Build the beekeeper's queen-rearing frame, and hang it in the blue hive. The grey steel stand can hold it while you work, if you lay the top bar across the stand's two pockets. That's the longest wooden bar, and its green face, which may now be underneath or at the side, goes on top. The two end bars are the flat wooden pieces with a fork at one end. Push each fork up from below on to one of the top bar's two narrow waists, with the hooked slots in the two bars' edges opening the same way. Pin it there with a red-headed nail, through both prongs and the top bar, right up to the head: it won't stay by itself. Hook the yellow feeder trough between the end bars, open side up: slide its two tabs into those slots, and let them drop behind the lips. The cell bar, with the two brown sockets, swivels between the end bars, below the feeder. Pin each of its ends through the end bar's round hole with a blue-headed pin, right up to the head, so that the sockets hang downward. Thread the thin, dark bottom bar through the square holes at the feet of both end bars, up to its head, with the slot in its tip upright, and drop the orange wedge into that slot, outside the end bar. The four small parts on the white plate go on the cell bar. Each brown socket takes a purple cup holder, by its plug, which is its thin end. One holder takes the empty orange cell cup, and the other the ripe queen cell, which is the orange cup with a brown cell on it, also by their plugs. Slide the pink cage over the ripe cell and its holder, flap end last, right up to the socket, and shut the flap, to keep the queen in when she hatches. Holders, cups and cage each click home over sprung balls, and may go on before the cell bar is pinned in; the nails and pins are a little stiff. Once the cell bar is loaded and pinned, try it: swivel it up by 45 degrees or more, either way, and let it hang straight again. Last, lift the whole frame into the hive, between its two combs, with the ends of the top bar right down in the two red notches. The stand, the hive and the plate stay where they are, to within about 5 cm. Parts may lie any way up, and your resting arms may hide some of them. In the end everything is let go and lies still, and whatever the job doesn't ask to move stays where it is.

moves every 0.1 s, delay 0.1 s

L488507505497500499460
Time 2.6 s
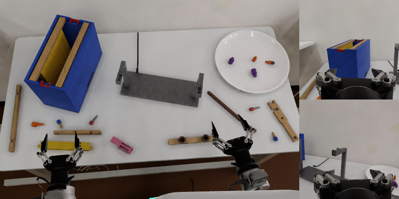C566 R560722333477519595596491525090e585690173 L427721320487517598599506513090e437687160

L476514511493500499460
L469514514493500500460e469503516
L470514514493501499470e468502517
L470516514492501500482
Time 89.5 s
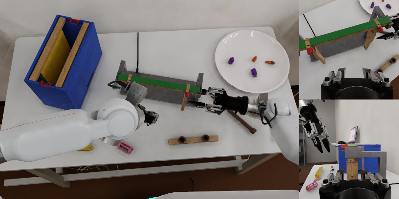C566 R533731356402500518518500598041e610679268 L498723337529589536585494447046e394646281

R504501499 L468512497498511508500e491450501
R503501499 L469510500498508508500
R503501499 L468510500498508508500
R503501498 L467513496497511508500
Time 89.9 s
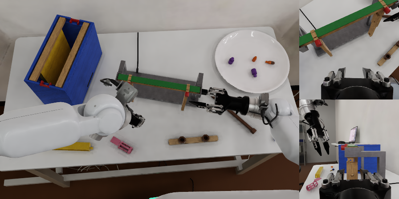C566 R534731355402500518518500598041e610679268 L488728335525592529577499436046e391631280

R503501498e499505495 L469511499498508508500e505458503
R503501498e499505495 L469511499498508508500e509463504
R503500499 L468512497498511509500
R501501498 L469510499498508508500
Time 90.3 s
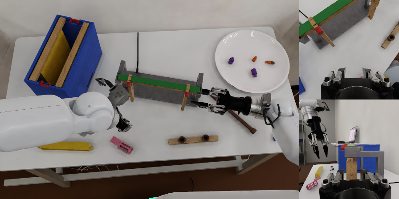C566 R536731355402500518518500598041e610679267 L474733332518596520564504424046e393614282

R501501499 L471511497497509507500e509476503
R502501498 L468512497497511508500e511476504
R502501498 L470510499498508508500
R502501498 L471510499498509507500
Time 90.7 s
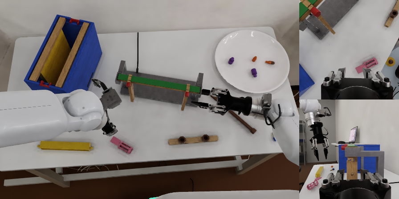C566 R536731355402500518518500598041e610680267 L464737329511598514554506416046e396606283

R503501499 L468512497497511508500e515481506
R503501499 L471511498498508507500e520478508
R503501499 L471510499498509508500
R503500499 L467512496497511509500
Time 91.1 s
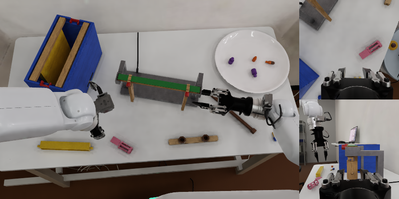C566 R537731355402500518518500598041e610680267 L454742327503600509541507409046e402600285

R504501499 L472510498498509507500
R504501499 L472510498498509507500e525485511
R504500499 L469511497497511508500e532483514
R503500499 L470509498498509508500
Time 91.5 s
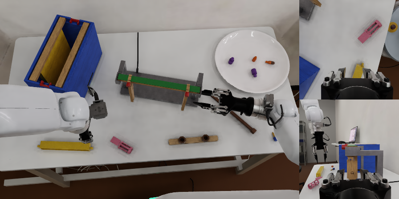C566 R538731355402500518518500598041e610679267 L443747324494600504525506403046e408596288

R503501499 L470510498498509507500
R503501498 L472511496497510507500e524496511
R503501499 L473511496497508507500e527497513
R502501499 L483505499499505505500
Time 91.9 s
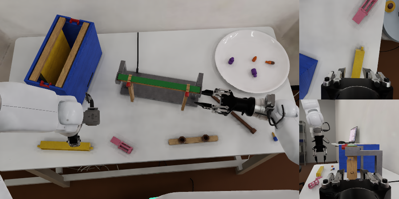C566 R539731354402500518518500598041e611679267 L431751322485599502511503401046e416594292

R501500499 L486505500499504504500
R501500499 L487506499499505503500
Re499504496 L487506499499505503500e513501506
Re498504496 L489504499499504503500e513500506
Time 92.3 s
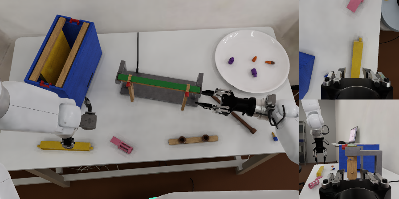C566 R539731354402500518518500598041e611679266 L426753320480598501504502400046e421595295

R500500499 L491503501500503503500
L492503501500502502500
L492503500500503502500
L492503501500503502500
